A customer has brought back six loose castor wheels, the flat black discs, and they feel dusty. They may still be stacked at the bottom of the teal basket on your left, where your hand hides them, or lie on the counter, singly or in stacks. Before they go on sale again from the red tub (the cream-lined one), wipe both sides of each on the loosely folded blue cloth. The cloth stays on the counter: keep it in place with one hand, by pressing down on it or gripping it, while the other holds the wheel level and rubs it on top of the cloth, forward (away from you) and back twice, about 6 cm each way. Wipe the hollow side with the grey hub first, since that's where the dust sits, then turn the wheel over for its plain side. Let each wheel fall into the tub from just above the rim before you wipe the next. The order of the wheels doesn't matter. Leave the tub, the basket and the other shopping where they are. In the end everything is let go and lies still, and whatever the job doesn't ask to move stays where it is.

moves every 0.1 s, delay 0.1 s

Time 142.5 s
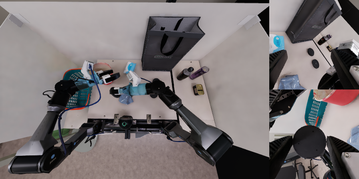C573 R471606280411545507546587520074 L470599307581528551556436446094

R497446510484508519490 L491437483506493482500
R499445508484508520490 L493437479506495482500
R501444508484507520490 L493436477507495482500
R502441509484507521490 L495439473506497482500
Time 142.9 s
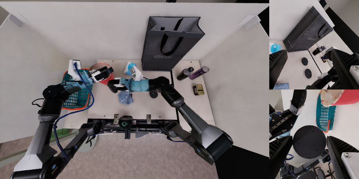C573 R470596284406532510532595496074 L466585305579514560551430450094

R502437510485506522490 L496441469506498482500
R502439509487505521490 L499451467506499484500
R502444507490503518490 L502461467505501487500
R503451504492502515490 L505469470505502490500
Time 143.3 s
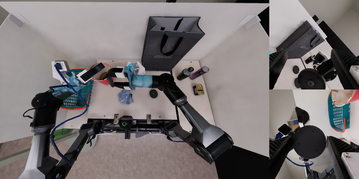C573 R470583289402517514513596477074 L463573300576501565543424451094

R503457502495501513490 L505473473504503492500
R503461499497500512490 L505476475504503493500
R503464498498499511490 L505478477504503494500
R504466498499499510490 L507480478504504495500
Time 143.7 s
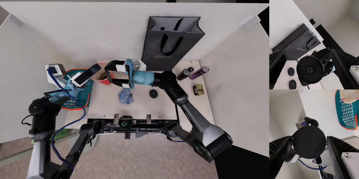C573 R470578291402510516504595469074 L462570297574497567540422452094

R504467497500499509490 L507480478504504496500
R504468496500499509490 L507480478504504496500
R504468496500499509490 L507481478504505496500
R504468496501499508490 L508481478504505496500
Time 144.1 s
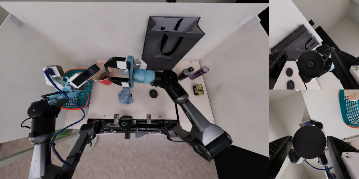C573 R470575292402506516500594465074 L462569295574495567538421452094

R504471495502499507490 L508482479504505496500
R504474494503499506490 L509483480505505497500
R503476494503499506490 L508483482505505497500
R503477493503499505490 L508483482505505498500
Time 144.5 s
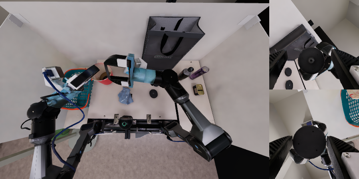C573 R470573292402504517498593464074 L462569294574494567537420453094

R503477493503499505490 L508483482505505498500
R503478494503499505490 L509483483505504498500
R503480494503499504490 L507486486504504498500
R503484494503499503490 L504490491503502499500
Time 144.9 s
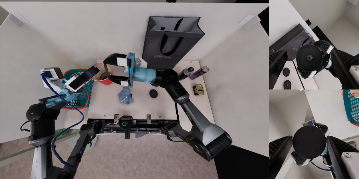C573 R470570292401502517495593464074 L463566292575491565535421450094

R503490495503499502490 L503494495
R502495497 L502496498
hold
hold
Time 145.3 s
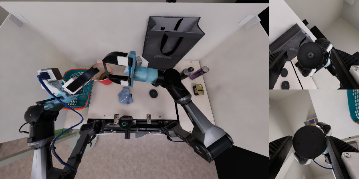C573 R471567291401499516494594466074 L463564290576490564534422448094

hold
hold
hold
hold
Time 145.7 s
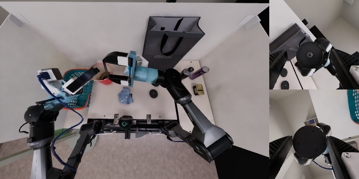C573 R471567291401499516494594467074 L464564290577490563533422448094

hold
L505503503
R500502500500501499490 L509504505
L509505506
L508507507
R500503501 L507508508
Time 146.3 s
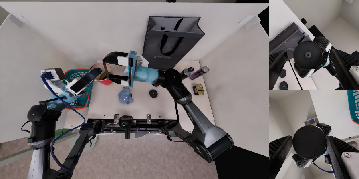C573 R471567291401499516494594467074 L467564290577489563533422446094

R499503501 L507509508
R499503501 L505508507
R499503501 L504508507
R500502500 L505509507
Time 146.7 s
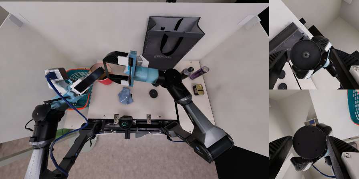C573 R471567291401500517494594467074 L470564290577488563533423445094

L504509507
L503509507
L501508506
L501508505
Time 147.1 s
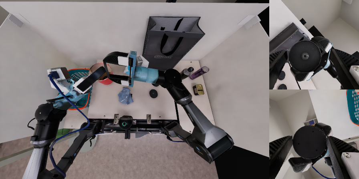C573 R471568291401500517494594467074 L471564291576488564533423446094

L500508504
L500508504
L500507504
L500504503
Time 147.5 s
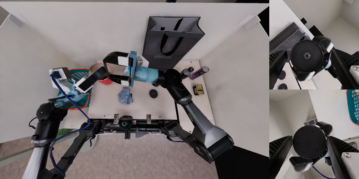C573 R471568291401500517494594467074 L471566292576489564534422447094

L500502501
hold
hold
hold
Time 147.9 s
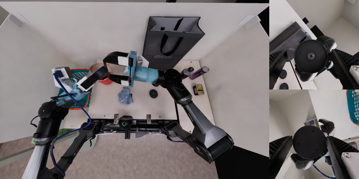C573 R471568291401500517494594467074 L471567293576490564534422448094

hold
L502499499500499500492
L503499499500499500492
L502499499500499500495
hold
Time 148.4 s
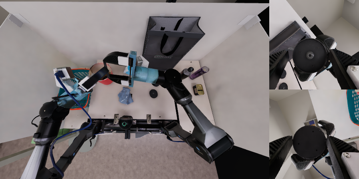C573 R471568291401500517494594467074 L472567293576490565534421449087

L500499498501500500469
L500499498501500500469
L500499498501500500481
L499499499500500501484
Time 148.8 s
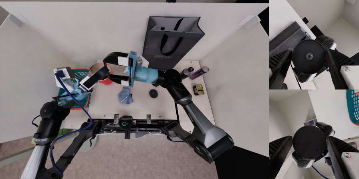C573 R471568291401500517495594467074 L472567293576490565534421448072

L499499499500500501484
L499499499500500500484
hold
hold
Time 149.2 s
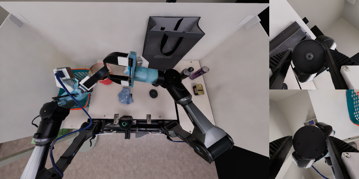C573 R471568291401500517495594467074 L472567293576490565534421449072

R500499499500500500514
R500499499500500500514
R500499500500500500510
hold
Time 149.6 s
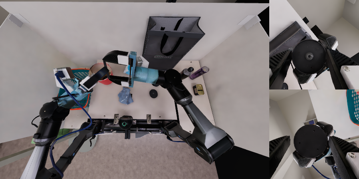C573 R471568291401500517494594467085 L472567293576491565534422449072

hold
hold
hold
R503502502 L497498499
R506502503 L494497498
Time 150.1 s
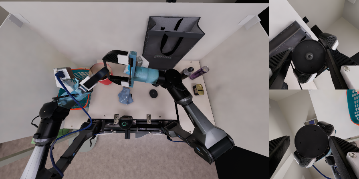C573 R471567291401500517494594467085 L472567293576491565534421449072

R509503503 L490497496
R511504504 L487496494
R510504503 L486496493
R507504502 L486496493
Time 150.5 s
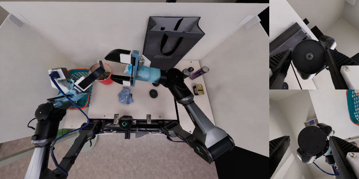C573 R474568292401500517494594467085 L467566292575490565534421449072

R505513503504500498460 L494507493501503506490
R504522505507500497460 L501519493502504511490
R504531507511500495460 L508532493503506517490
R503536509513500493475 L512541494503507520490
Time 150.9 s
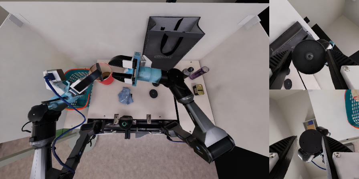C573 R475572293401501517497596473041 L466570289578496562539425446072

R502530508510500494488 L510535497502505516490
R502532509510499494500 L509537498501506516490
R503536509510499493500 L511541497501507517490
R503533509509499494500 L510537497501507515490
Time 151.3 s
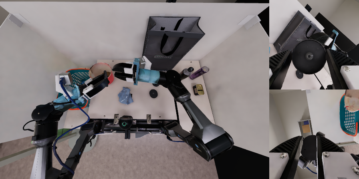C573 R476580295402506516503599486029 L469581287582509557548436440072

R503537508509499493500 L510541497501507516490
R503540507511498492500 L510544497501508517490
R502535506509498493500 L509538498501507515490
R502539505510497492500 L508541499501508516490
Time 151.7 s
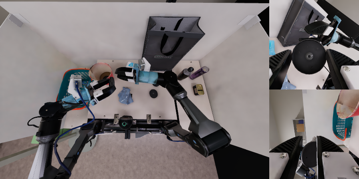C573 R477590297402511516510599497029 L472593284584522549553446434072

R503543504511497491500 L508544499502509517490
R503538502509497492500 L506537500502507514490
R503541502509497491500 L505540500502508515490
R503544502510496490500 L504544500502509517490
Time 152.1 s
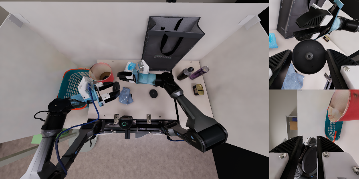C573 R477599298403516515518598508029 L474605283584535542554456428072

R503538501508497492500 L503535499502508514490
R504542501509496491500 L502539498502509515490
R505546501511496490500 L502542497503510516490
R505538501509497492500 L502535498502508513490
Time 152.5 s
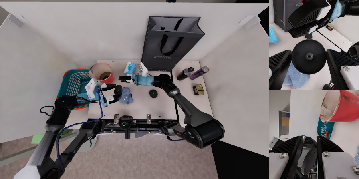C573 R478610298404523513526595520029 L474616281582547533552467421072

R506541501509497491500 L500538498503510514490
R507545503510497490500 L499541497503511516490
R507539503508497491500 L499535497503509513490
R508543503509497491500 L498537496503510514490
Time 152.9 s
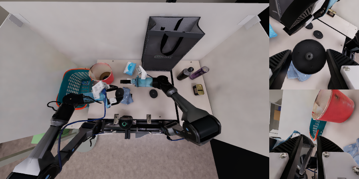C573 R479620298405530512532589531029 L474627280577558526546477414072

R509546502510496490500 L497540495503512515490
R508539502509497492500 L498533496502510513490
R510542502509497491500 L496535495503511514490
R511544501510496490500 L494537495503512515490
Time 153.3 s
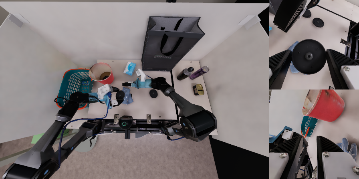C573 R480630299407536512537583542029 L473636278571568519539485409072

R509538501508496492500 L495532496503511512490
R509537500508496492500 L494530496503510512490
R509534500507497493500 L495527496503510511490
R510533499507497493500 L495526497502509510490
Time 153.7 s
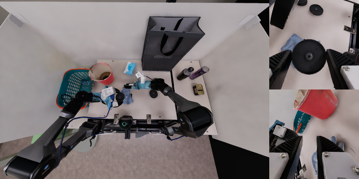C573 R482640299410541512541575552029 L470644277564576514529493405072

R509529499505498494500 L495523497502508509490
R508525500504498495500 L496520498502507507490
R507521500503498496500 L497517498501506506490
R506519500503499497500 L497515498501505505490
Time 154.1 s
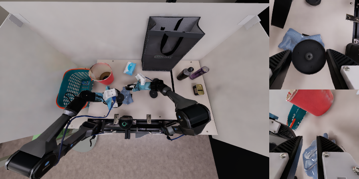C573 R484646299411545512543570557029 L469649276559580510522497402072

R506518499502499497500 L497514498501504505490
R506518499502499497500 L498514499501504505490
R506517499 L498514498501504505490
R506516499501500498500 L498513498501504504490
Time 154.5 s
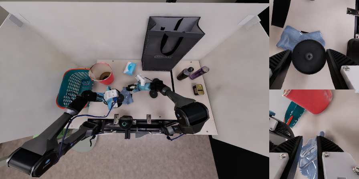C573 R485649299412546511543567561029 L468652276556582509518498402072

R505513499 L498510499501503503490
R504510500 L499508499
R504508500 L499507499
R504508500 L499507499
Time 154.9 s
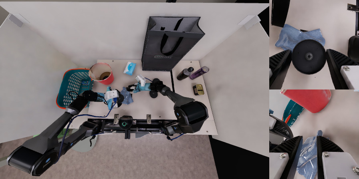C573 R485651299412547512543566562029 L468653276555583509516499401072

R504507499 L500507499
R503507499 L500505499
R503506499 L500503500
R502504499
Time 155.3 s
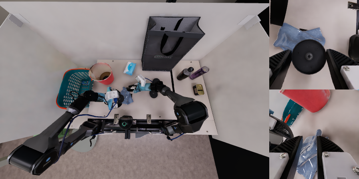C573 R486652299413547512544566561029 L468654275554583508516500401072

R501502500
hold
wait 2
R501506501 L502505500500500501490
R503512502501501500500 L503511501501500502490
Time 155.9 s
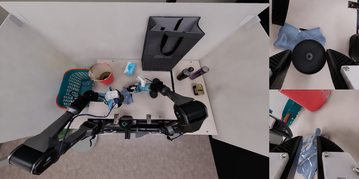C573 R486653299413548512544566561029 L468655276554584508515500401072

R503516502 L503515502
R503515501 L502515502501499502490
R501510500 L502510502
R501507500 L503508502
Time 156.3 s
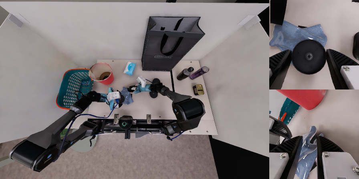C573 R487658299413548513545565561029 L468660276551585509515501401072

R500506500 L502507501
R500507499 L502507501
R501507498 L502506501
R502510497 L502506501
